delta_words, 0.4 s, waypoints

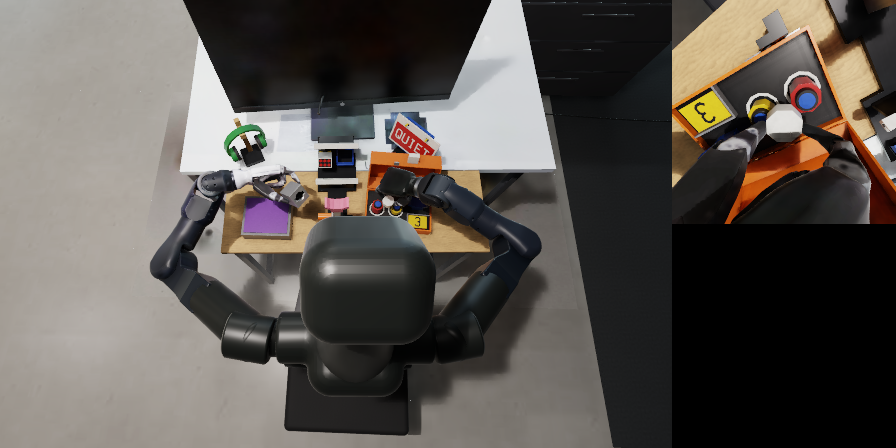R 147 1042 422, 1 100 1, -83 0 55, 33, tips 16 91 172, 17 140 186, 0 92 117, -19 97 119, -36 103 117. L -131 919 392, 78 17 -60, 61 3 79, 45, tips -4 88 165, -3 150 177, 10 97 113, 24 100 112, 41 104 109. Camera 1138, -1 95 31, 100 1 0

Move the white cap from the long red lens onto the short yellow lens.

R right 18 down 8 near 6 tipaway 0 close 33t500500500i500500500 L down 1 tipaway 0 close 45t500500500i500499500l500500500
